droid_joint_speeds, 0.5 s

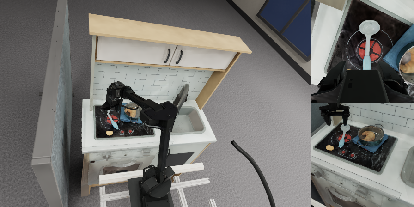R joints 23 18 9 5 58 -5, 324 140 82, 4 2 -100, 43 -90 0, 49. Camera -207 242 763, 61 -33 -72, -20 -94 27

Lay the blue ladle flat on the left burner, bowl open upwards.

done
